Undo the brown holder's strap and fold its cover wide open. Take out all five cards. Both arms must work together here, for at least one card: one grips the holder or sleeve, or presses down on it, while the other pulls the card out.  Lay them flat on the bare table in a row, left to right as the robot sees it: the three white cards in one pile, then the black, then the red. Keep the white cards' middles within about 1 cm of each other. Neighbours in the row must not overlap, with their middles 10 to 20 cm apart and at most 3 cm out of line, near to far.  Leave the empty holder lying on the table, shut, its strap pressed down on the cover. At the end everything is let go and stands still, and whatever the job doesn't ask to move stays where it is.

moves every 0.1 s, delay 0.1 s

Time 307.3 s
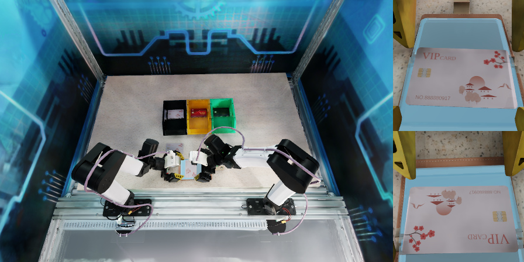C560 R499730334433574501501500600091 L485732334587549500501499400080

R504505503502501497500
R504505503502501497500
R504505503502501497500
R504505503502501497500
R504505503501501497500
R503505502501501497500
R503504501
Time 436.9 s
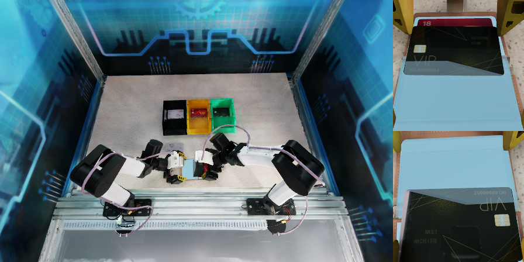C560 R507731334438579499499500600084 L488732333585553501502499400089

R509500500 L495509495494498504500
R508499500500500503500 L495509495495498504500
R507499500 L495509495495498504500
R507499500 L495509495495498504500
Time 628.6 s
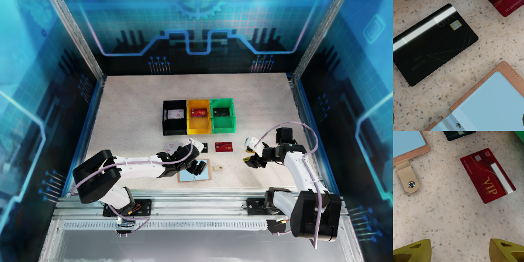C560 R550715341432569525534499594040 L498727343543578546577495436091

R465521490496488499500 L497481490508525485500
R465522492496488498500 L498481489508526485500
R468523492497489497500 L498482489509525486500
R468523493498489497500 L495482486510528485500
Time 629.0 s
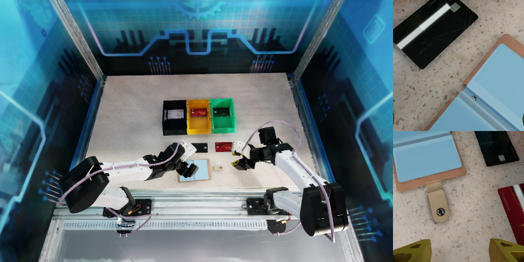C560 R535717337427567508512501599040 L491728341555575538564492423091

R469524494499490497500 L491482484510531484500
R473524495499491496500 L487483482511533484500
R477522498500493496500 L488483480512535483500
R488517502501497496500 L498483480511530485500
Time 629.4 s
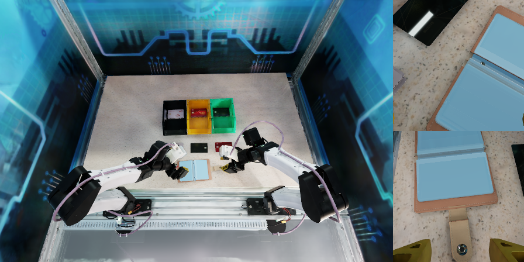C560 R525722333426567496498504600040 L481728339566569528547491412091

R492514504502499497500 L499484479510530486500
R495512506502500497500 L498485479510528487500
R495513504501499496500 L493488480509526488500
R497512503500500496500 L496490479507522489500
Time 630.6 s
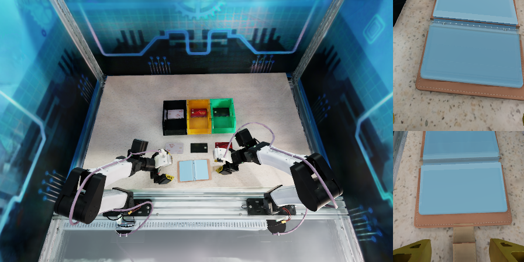C560 R522724333426567493493503600040 L472730332579562506513494401091

R501508504501501496500 L507484494505509490500
R501508504501501496500 L507484496504507490500
R501508504501502496500 L507484497504505491500
R502509503501502496500 L506484498504505491500
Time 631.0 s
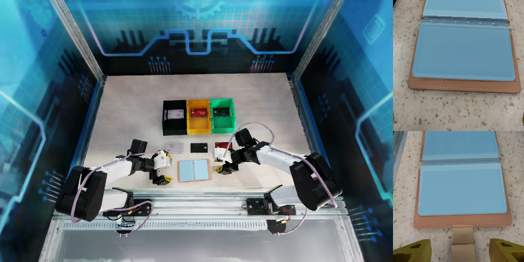C560 R521724333426567493493502600040 L472730331579561504509495400091

R502509503501502496500 L506484498504504491500
R502509503501502496500 L507484498504504491500
R502509503500502496500 L507484498503504491500
R502510502500502496500 L507484498503504491500
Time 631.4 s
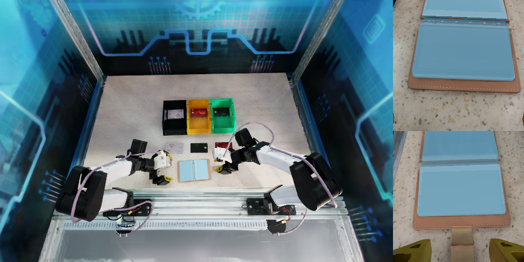C560 R521724334426567494493502600040 L472730331579561504509496400091

R502510502500502496500 L506484498503504491500
R502510502500502496500 L507484498503504491500
R502510502500502496500 L507484498503504491500
R502510502500502496500 L507484498504504491500
R503509502500501496500 L507484498503504491500
R503509501500501496500 L506484498503504491500
R503509501500501496500 L506484498503504491500
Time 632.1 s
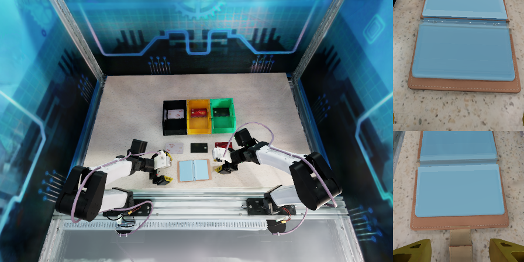C560 R521724334426567494494502600040 L472730331579561504509496400091

R503508501500501496500 L507484498503504491500
R503508501500501497500 L507484498504504491500
R503508501500501497500 L507484498504504491500
R503508501500501497500 L507484498503504491500
R503508501500501497500 L506484497503504491500
R503508501500501497500 L506484497503504491500
R503507500500501497500 L507484498503504491500
R502505500 L507484498504504491500
R501503499 L507484498504504491500
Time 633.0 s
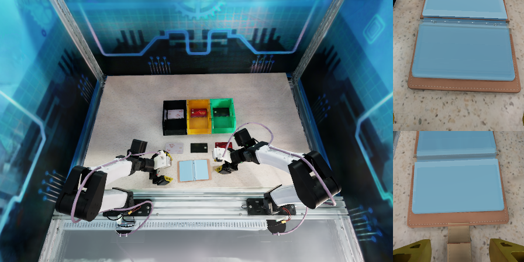C560 R522725334427568495494502600040 L472730331579561504509496400091

R501503499 L507484498503504491500
R501503498 L506484497503504491500
R501502498 L506484497503504491500
R496507498501500499500 L507488502509504490460
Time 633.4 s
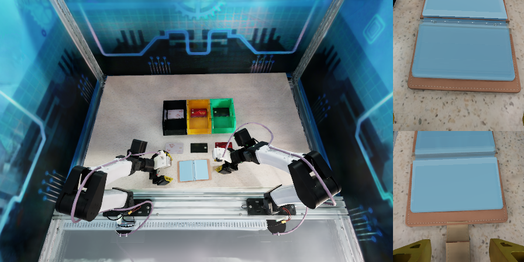C560 R521725335428569495494501600040 L472730331579561504509496400081

R491510499 L507491506516504488460
R487514498503500499500 L507494504513504489460
R489515498502501499500 L506495499508504490460
R492513499502502499500 L506491499506505491460
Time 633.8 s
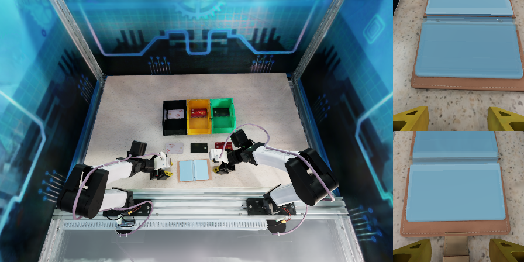C560 R518728334428569495492499600040 L472732332580559507509500400022

R497511501501503498500 L506492497504505491478
R500511499499502498500 L505494494502505492500
R503511498498502498500 L505493495503504491500
R504512495497501497500 L505492495502504491500
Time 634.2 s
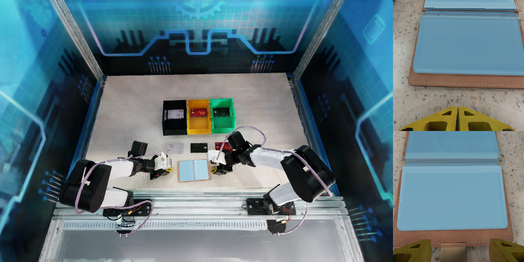C560 R516730335428570497493498600040 L472734332580560506509498400000

R504512494496501497500 L505493494502504492500
R504512494496501497500 L505494492500504492500
R504511494496501497500 L505494492501504492500
R504508495497501498500 L505494492501504492500
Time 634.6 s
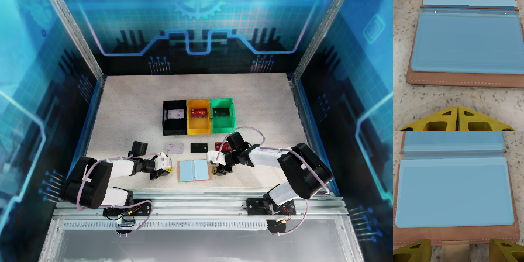C560 R517732334430571495494500600040 L473735332581559505508497400000

R503506495 L504494492501504493500
R503506495 L503494492501503494500
R503506495 L503494492501503494500
R503506495 L503494492501503494500
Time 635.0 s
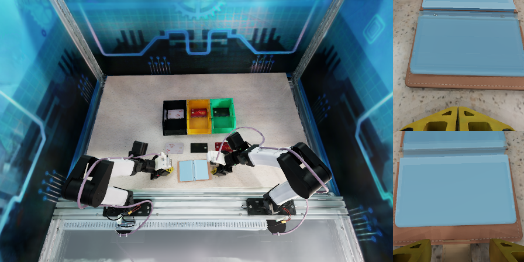C560 R517732334430571495494500600040 L473735332581558505508497400000

R503506495 L503494492501503494500
R503506495 L503494492501503494500
R503505495 L502494492501503494500
R503504496 L502494493501503494500
R502504496 L502494495501503495500
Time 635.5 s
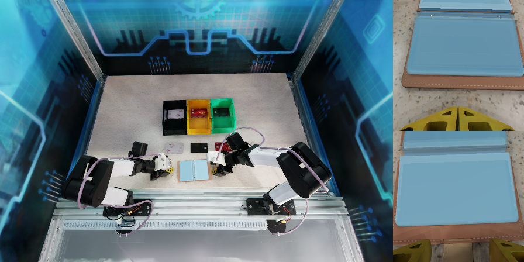C560 R517733334430571495494501600040 L473735331582557504507497400000

R502504496 L503494496501502496500
R502504496 L503494496501502496500
R503504496 L503494496501502496500
R503504496 L503494496501502496500
R502504497 L503494496501502496500
R502504497 L503494496501502496500
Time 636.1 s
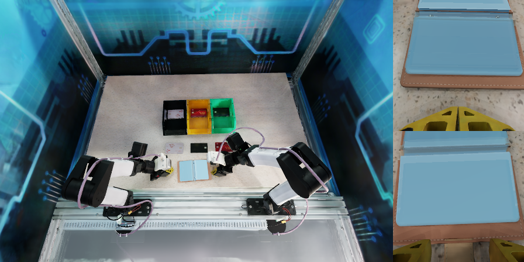C560 R517733334430571495494501600040 L473735331582557503506496400000

R502503497 L502494497501502496500
R502503497 L502494499502501497500
R502503497 L502495501502501498500
R502503497 L501496501
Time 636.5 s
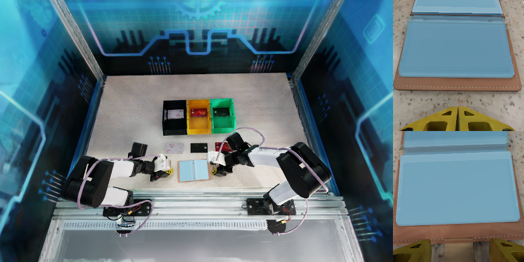C560 R517733334430571495494501600040 L473734330583556503506496400000

R502503497 L501497502
R502503497 L501497502
R502503497 L501497502
R502502498 L501497502
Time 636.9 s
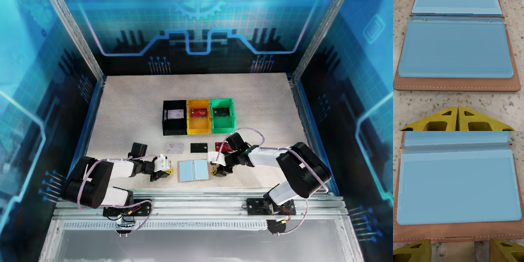C560 R517733333430572495494502600040 L473734330583555502505496400000

L501497502
L501497502
L501497502
R500500499500500500473 L500498502
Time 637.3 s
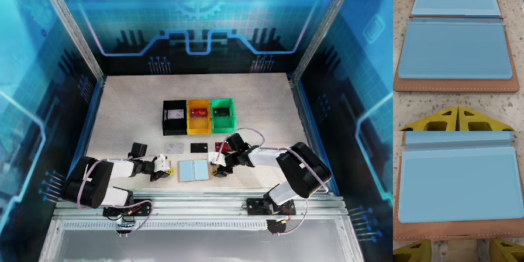C560 R517734333430572495494502600033 L473734330584555502505496400000

R500500499500500500473 L500498502
R500500499500500500486 L500498502
R500500499500500500493 L500498502
R500500499500500500493 L500498502
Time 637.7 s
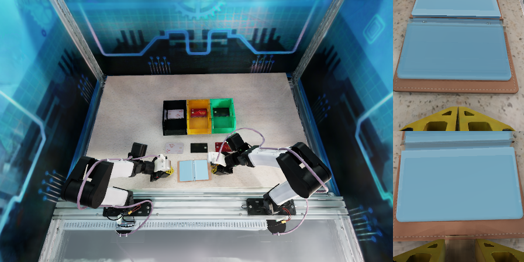C560 R518734333430572495495502600020 L473734330584555502505497400000

R500500499500500500493 L500498502
L500499502
hold
hold
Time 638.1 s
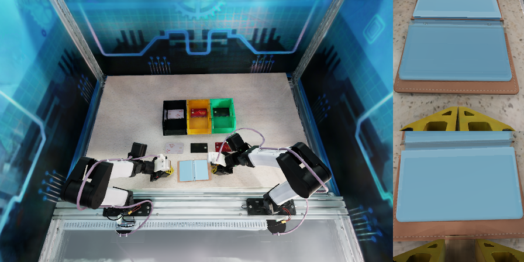C560 R517734333430572495495502600020 L473733330584555503505497400000

hold
R500500499500500504490
R500500500500500508490
R500500499499500511504
R500500499498499513500
R500500498497499514500
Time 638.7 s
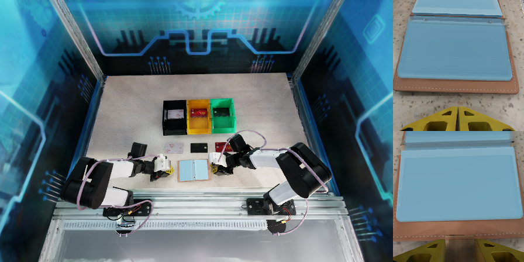C560 R518734333424565496495500600020 L473733330584555503505497400000

R499500498497498515490
R499500498498498511490
R499500498498499507504
R500500499499499503500
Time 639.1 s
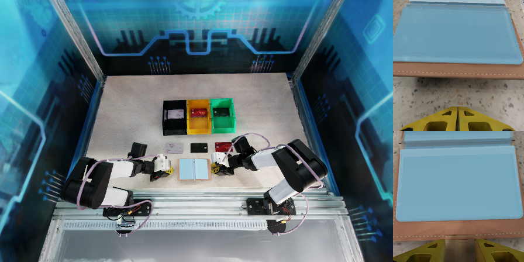C560 R518733333418557496495501600020 L473733330584555503505497400000

R500500499499499502490
hold
R500500499498499502504
L510500501
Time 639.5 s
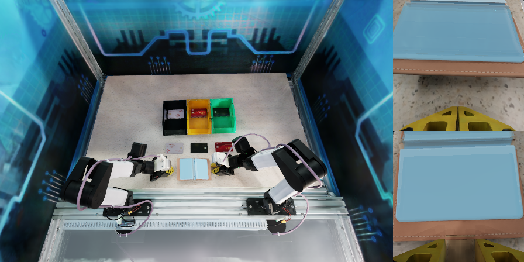C560 R518733333418557496495500600020 L473733330584554503505498400000

L519501502
R500500499498499502490 L523501502
L521502503498497501500
R500500499498499502504 L513497505499495502500
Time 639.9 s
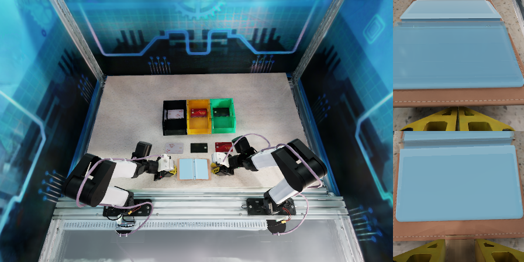C560 R518733333418557495495501600020 L480732330585552500501498400000

L508491505499495502500
R500500499499499501490 L505484505499495503500
L506477505500496503500
R500500499499499501504 L509476504499496503500
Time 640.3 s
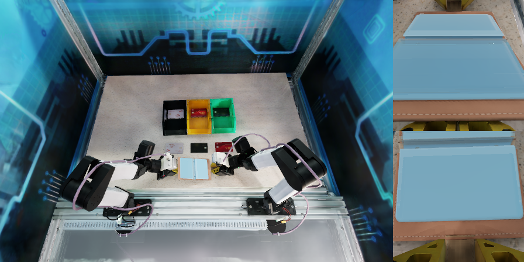C560 R517733333418557495495501600020 L482727331586551502502500400000

L510479502497496504500
R500500499499499497500 L512484500495496505500
R500500499499499493490 L514485501495495505500
R501500499499500489490 L518486503496495505500
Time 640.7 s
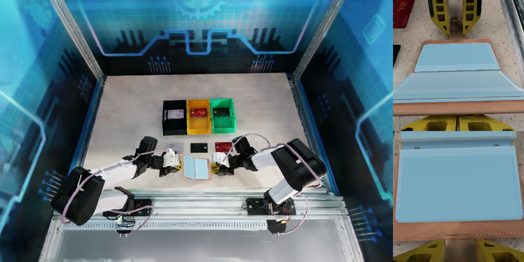C560 R517733333419558495494501600020 L488719331586551500501500400000

R501500501500500486504 L520487504497495504500
R502500501501500486500 L522489506498494504500
R503500500500500486500 L524491507498494504500
R503500500500500489490 L523502509498493504500
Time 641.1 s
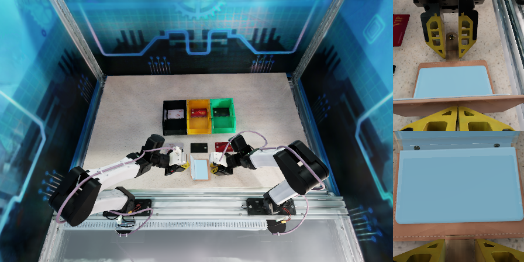C560 R517734333425566494494502600020 L495716330585553498499497400000

R504500500500500492490 L521509511499493503500
R504500500500500495504 L516510512501493501500
R503499501501500496500 L516507512503493500500
R503499501501500496500 L515503512504494499500
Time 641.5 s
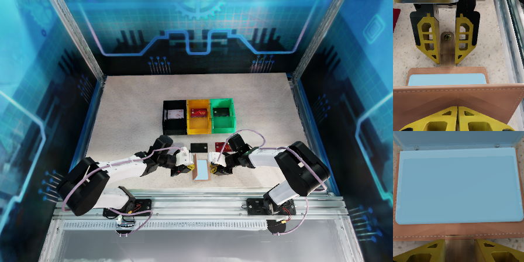C560 R517734333427568494494502600020 L499720330584555498501495400000

R503499501501500496490 L514504510504495499500
R503499501501500496490 L512503510503495500500
R503499501501500497504 L510504509503495500500
R503499501 L509504509503495500500
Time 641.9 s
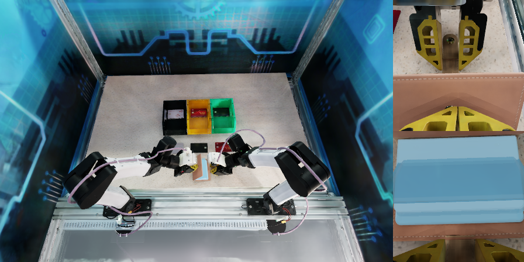C560 R517734333428569495494502600020 L502722330584555498501495400000

R503499501 L509505509503495500500
R503499501500500498490 L507505508503495500500
R503499501 L506502507503495500500
R502499501500500498504 L504500507503495500500
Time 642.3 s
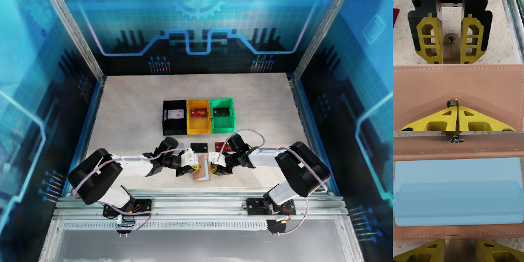C560 R517734333428569494494502600020 L503724331584554499502496400000

R502499501 L503500506503495500500
R502499501 L502501505502496500500
R502499502501500498490 L502502505502496501500
R502499502 L501503504501496501500
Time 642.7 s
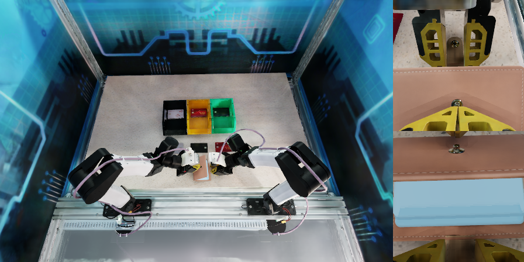C560 R517734333428570494494502600020 L504723332584554500502497400000

R502499501501501499504 L501503504501496501500
L501503504501496501500
L501502504501496501500
R501500501500500500490 L501502503501496501500
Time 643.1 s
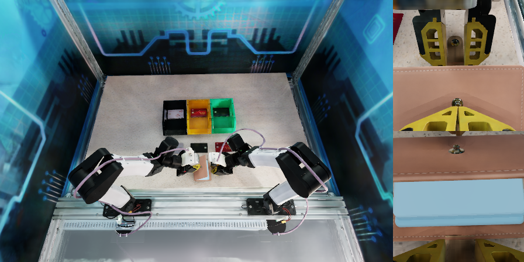C560 R517734333429570495494502600020 L504723332584554500502497400000

L501503503501496501500
R500500501500500500504 L501503503501496501500
L501503503501496501500
L501503503501496502500
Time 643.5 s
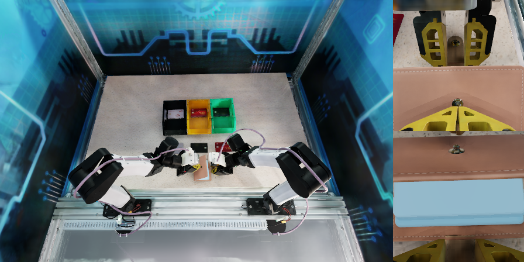C560 R517734333429570495494502600020 L504723332585553500502497400000

R500499501500500500490 L501503503501496502500
L500503503501496501500
R500499501500500500504 L500503503501496501500
L500503503500497501500
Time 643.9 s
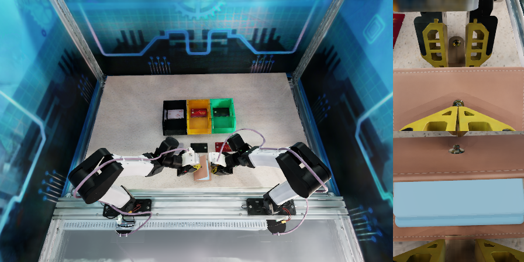C560 R517734333429570495494502600020 L504723332584554501503498400000

L499503502500497501500
R500499501500500500490 L499504502500497502500
L499503502500497501500
R500499501501500500504 L499503502500497501500
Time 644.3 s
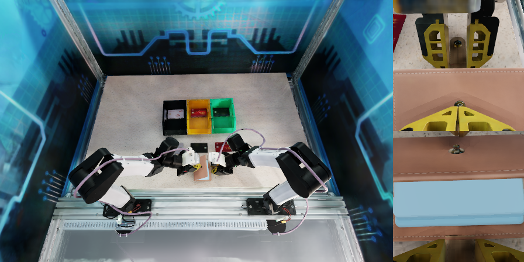C560 R517734333429571494494502600020 L504723332584554501503497400000

L499503502500497501500
L499503502500497501500
R500499501501500501490 L499503502500497501500
L499503501
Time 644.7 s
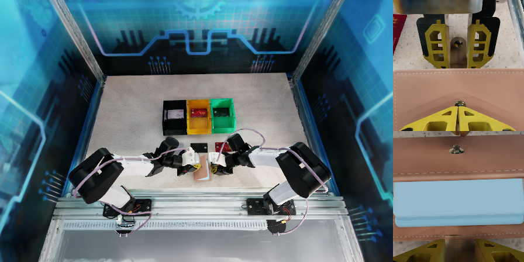C560 R517734333429571494494502600020 L504723333584554502504497400000

R499499501501500501504 L499503500
L500502500
hold
R500500500500500500490
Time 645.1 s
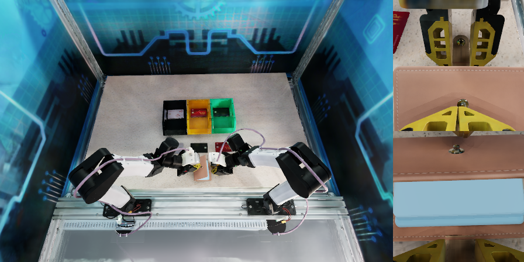C560 R517734333429571494494502600020 L504724333584554503506497400000

R500500500500500500520 L496506500503500497540
R500500500500500500521 L492512501505500493540
R499499501500500501514 L491514501503500494525
L496507502502501496500
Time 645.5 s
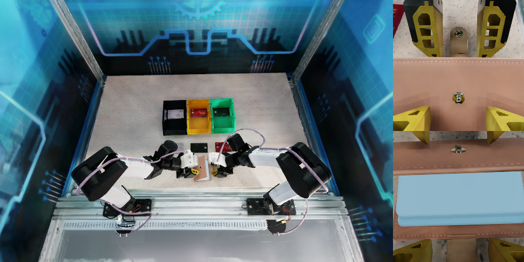C560 R518734333430571494494503600039 L502729331585553504506498400039

R501499501 L500500503501502497500
R502499500 L501500501501502498500
R503484499 L500501500
R504470500 L500501499500502499500
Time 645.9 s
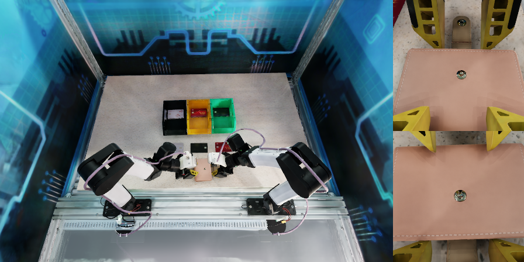C560 R519732332430571493494503600039 L502730332585552505507499400039

R506466502498504501500 L499503499499502500500
R507471504495507500500 L499505498498502500500
R509486500488512498500 L499507498497502501500
R509495498482516497500 L498510498497502502500
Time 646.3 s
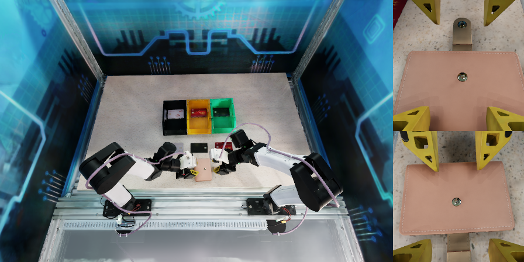C560 R521725333431572495500507600039 L502730332586551505506499400039

R508496500481519498500 L497510498496502503500
R506494504482521499500 L496510498496501503500
R505493505483522499500 L496510498496501504500
R505493506482522499500 L496510498496501504500
